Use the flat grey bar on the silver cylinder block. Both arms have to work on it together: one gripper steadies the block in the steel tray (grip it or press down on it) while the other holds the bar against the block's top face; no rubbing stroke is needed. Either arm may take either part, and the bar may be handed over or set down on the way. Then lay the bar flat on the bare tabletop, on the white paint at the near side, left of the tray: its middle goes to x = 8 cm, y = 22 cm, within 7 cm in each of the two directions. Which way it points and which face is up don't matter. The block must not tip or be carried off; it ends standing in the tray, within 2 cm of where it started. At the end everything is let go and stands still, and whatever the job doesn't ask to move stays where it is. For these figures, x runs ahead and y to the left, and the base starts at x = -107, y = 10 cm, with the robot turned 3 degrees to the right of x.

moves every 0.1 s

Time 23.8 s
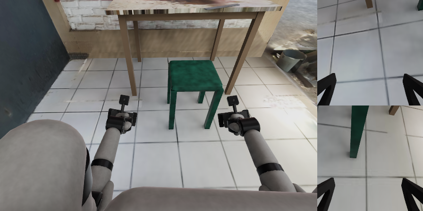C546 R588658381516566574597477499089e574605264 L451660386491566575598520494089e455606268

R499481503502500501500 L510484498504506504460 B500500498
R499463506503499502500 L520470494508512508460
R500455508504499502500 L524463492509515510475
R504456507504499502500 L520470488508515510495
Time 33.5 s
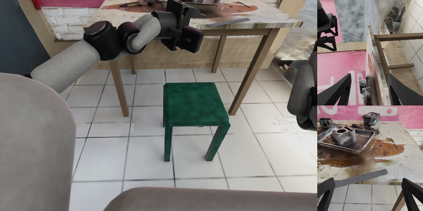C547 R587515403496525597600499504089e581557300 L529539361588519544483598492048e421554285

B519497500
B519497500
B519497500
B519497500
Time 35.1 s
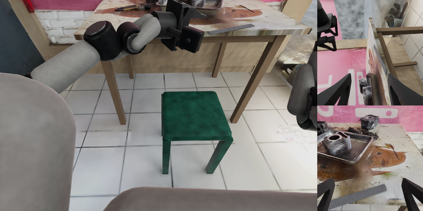C547 R583513403496525597600499505089e578555300 L525537361588519545483598492048e418552283

B518497500
B518497500
B518497500
B519497500
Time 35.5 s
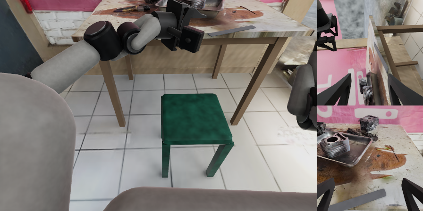C546 R588517404496525597600499504089e582559301 L530541362588519544483598492048e422557285

B519497500
B519497500
B519497500
B519497500
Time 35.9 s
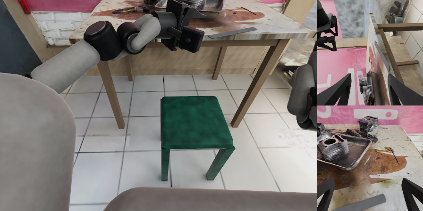C547 R585513402497525597600499504089e578555299 L526537360588519544483598492048e418553283

B519497500
B518497500
B518497500
B518497500
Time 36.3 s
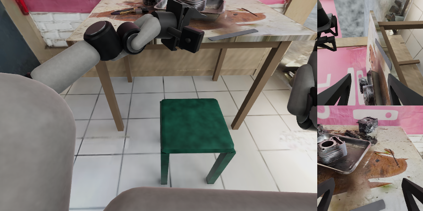C546 R585515405496525597600499504089e579557302 L527539362588519544483598492048e419554286

B519497500
B519497500
B519497500
B519497500
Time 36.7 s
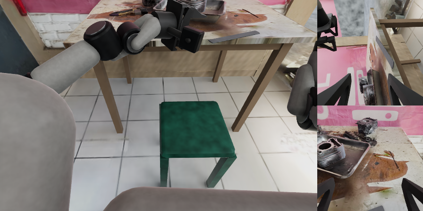C546 R584517401496525597600499505089e578560298 L526541358588519545483598492048e418557281

B519497500
B519497500
B518497500
B518497500
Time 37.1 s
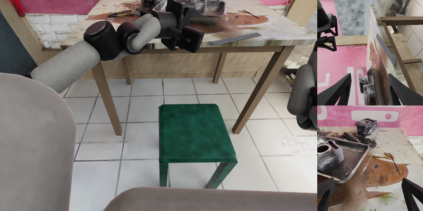C547 R585516404495525597600499505089e579558302 L527540361587519545483598492048e420555284

B518497500
B519497500
B519497500
B519497500
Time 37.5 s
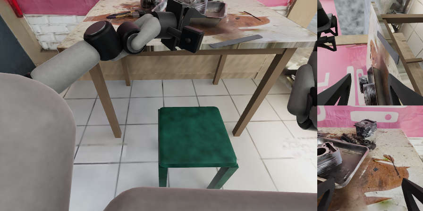C546 R586520405496525597600499504089e580563302 L528544362588519544483598492048e420560286

B514497500
B509498500
hold
hold
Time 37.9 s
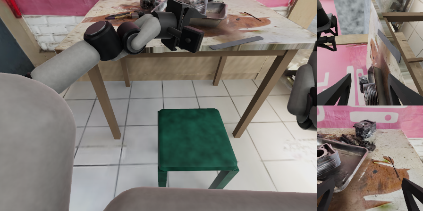C547 R586518402497525597600499504089e579560299 L528542360588519544483598492048e420558284

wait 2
L505511507502502497500
L511523514503503494500
L511526516502502493500
L512522515503503493500
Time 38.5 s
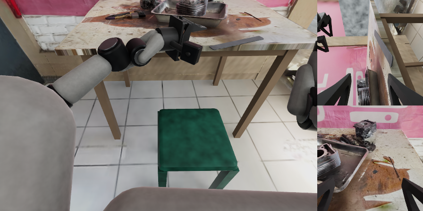C547 R586518402497525597600499504089e579560299 L531552365590512541489599495048e426566286

L513522517504503493500
L512520515503503493500
L515519513503503494500
L516516515503502494500
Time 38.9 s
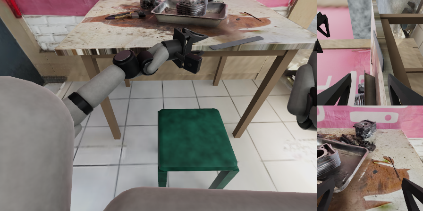C547 R586518402497525597600499504089e579560299 L536560371593503538497600499048e434572290

L515512511502502495500
L515506508501501497500
L515501507
L514499506
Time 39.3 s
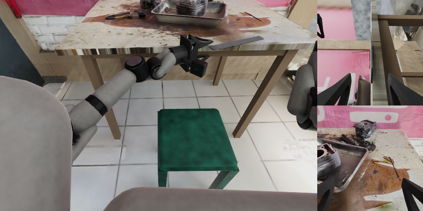C547 R586518402497525597600499504089e579560299 L543565374593501536500600499048e441576293

L508497504
L506496505
L506498504
L507498504
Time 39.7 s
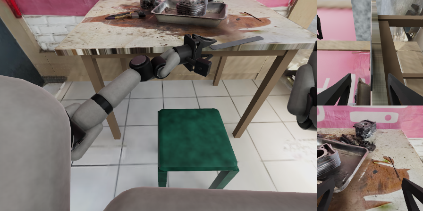C547 R586518402497525597600499504089e579560299 L545565375593500536500600499048e444576294

L507498504
L507498504
L507498504
L504497503
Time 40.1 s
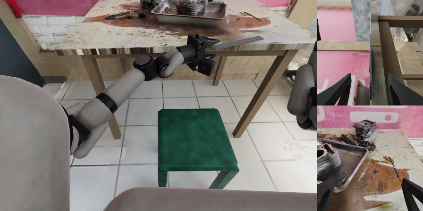C547 R586518402497525597600499504089e579560299 L548565376593500536500600499048e447576295

L501497502
L500497501
L500498501
L500498501
L500497501
L500498501
L500498501
L499498501
L499498501
L499498501
L499498501
L499498501
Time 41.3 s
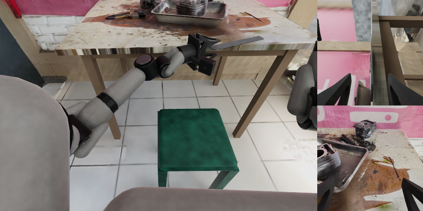C547 R586518402497525597600499504089e579560299 L549565376593500536500600499048e447576295

L500498501
hold
hold
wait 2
L500500501501500500460
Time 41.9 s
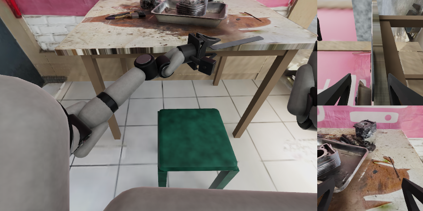C547 R586518402497525597600499504089e579560299 L548564376593500536500600500041e447576296

L500500501501500500460
L500500500500501499466
L500499499500501499486
L501498499
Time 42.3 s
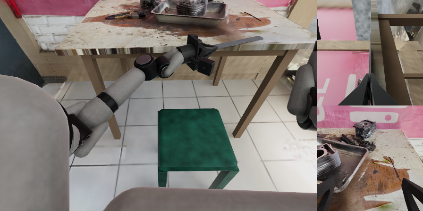C547 R586518402497525597600499504089e579560299 L548565377593500537500600500002e447575296

L501496498
L501496498
L499482499
L497467501
L497455500
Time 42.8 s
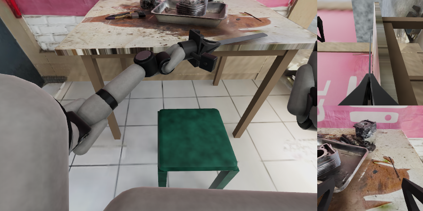C547 R586518402497525597600499504089e579560299 L549559376594500535500600500002e447574297

L493453504
L495472503
L497489501
L498496500
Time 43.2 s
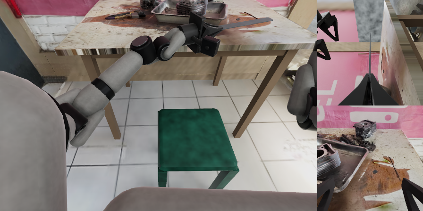C547 R586518402497525597600499504089e579560299 L548550377594499535500600502002e446570298

L498497500
L498497500
L498497500
L498497500
L498497500
L498498501
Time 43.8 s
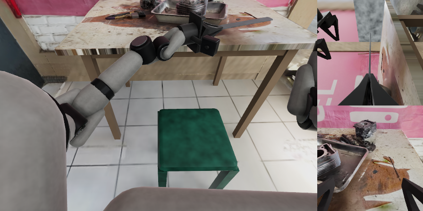C547 R586518402497525597600499504089e579560299 L548549377594499535501600501002e446570298

L499498500
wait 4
L488493510500496500498
L478487519499492501498
L472485524499490501498
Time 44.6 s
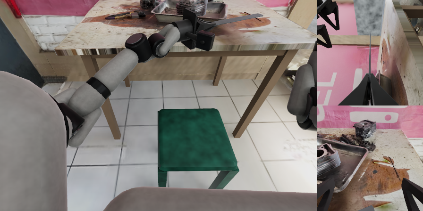C547 R586518402497525597600499504089e579560299 L542547383591500543500600499002e444569298

L484488513500494501498
L486488512500495501498
L481487516500493501498
L472482524500490501498
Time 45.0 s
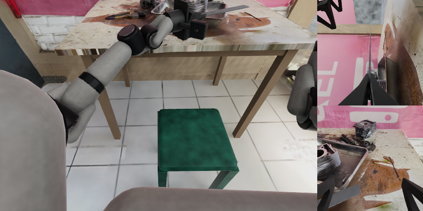C547 R586518402497525597600499504089e579560299 L536543388587501550500600499002e442567298

L482489515500494501498
R489503508500499500460 L484492515500494501498
R478507517501499500460 L478494520499492501498
R470508521501498500460 L470490526499489501498
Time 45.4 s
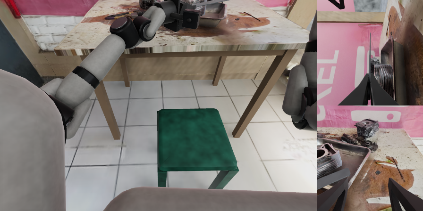C547 R581521406495525597600500505045e577561300 L526538397580502560499600498002e441564298

R479503513501499500460e493498503 L480491517500493501498
R482501513502500500463 L482495516500493501498
R478500517503499500480 L477498521499491502498
R472504520 L469497527499489502498
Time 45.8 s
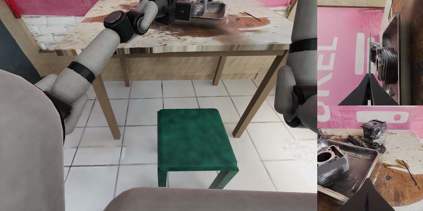C547 R573524413494524597600501506000e573560302 L518536405573503569499600497002e440562299

R480502512 L479496517500493502498
R479499513503499500500 L483498515500494501498
R476500518504499500500 L481501518500493502498
R469506520 L475502522500491502498
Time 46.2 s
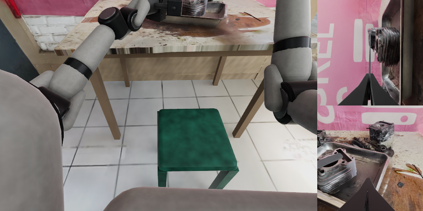C547 R565527420492522597600501508000e568559303 L509537412565506576497600495002e441560300

R469505520501498500500 L487502513501495501498
R469500520503498499500 L497503505
R470500520503498499500 L501504502501499500498
R468503520502498500500 L501507501
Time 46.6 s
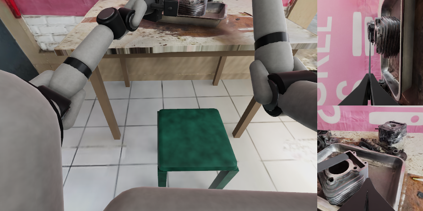C547 R554531429490520597599501510000e561554306 L506538415562506578497600495002e441560300

R469503520502498500500 L502509501
R468501519503498500500 L504508500
R471504518503498499500 L504509500
R476506515 L504511500
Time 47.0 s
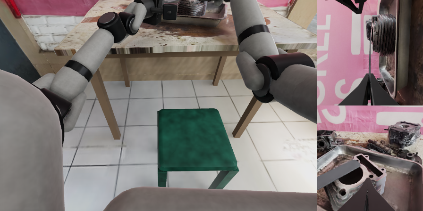C547 R544536438488518598599500512000e554546308 L506541415561505579497600495002e441561300

R485503510 L505509499
R489502507 L504509500
R490502506 L504510500
R491504505 L504510500
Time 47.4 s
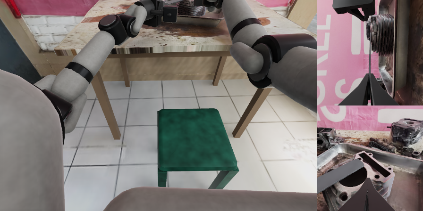C547 R542541441489518598599500511000e549538308 L506542415561504579497600497002e441561299

R491501503 L504508499
R492498502 L505506499
R495497501 L505504500
R498502500e499501500 L505504500e502500501
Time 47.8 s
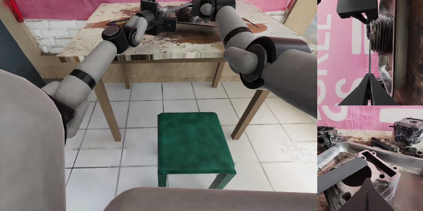C546 R545543445488517598599500513000e553534312 L511544419560504580498600497002e447559302

R499503500e500506500 L504505499e501505501
R498507500 L504506499
R498508500 L504505499
R498504500 L504504499
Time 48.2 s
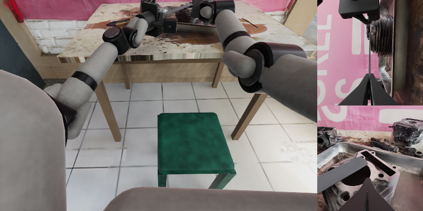C546 R545544446488516598599500512000e553537312 L511545419561503579498600497002e448561302

R498504499 L504505499
R497504499 L504505499
R498506499 L503504499
R500504500 L502503499
